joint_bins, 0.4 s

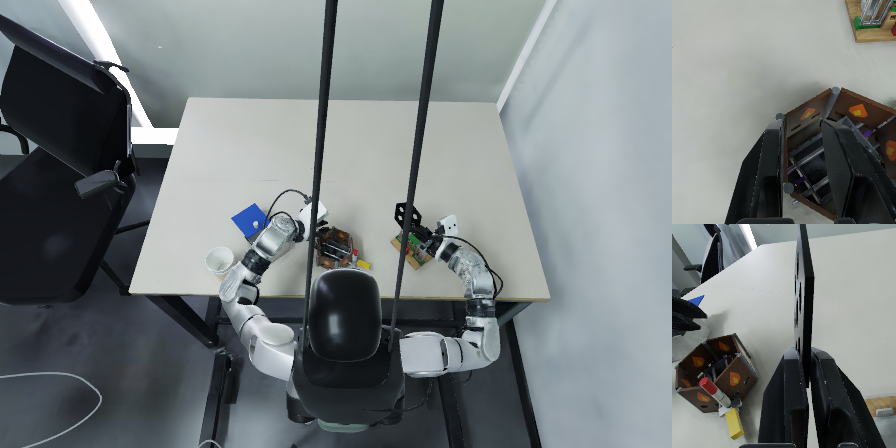R joints -19 -52 -10 -3 63 38 34, 345 -179 151, 73 66 -20, 59 -75 -30, 3. L joints -61 46 -31 2 -40 56 -33, 368 43 115, 44 -66 -61, -84 -54 -2, 20. Camera -163 33 1019, 51 -1 -86, 1 -100 2

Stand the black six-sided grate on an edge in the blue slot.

100 115 158 211 64 78 185 0 125 127 125 136 130 129 125 62
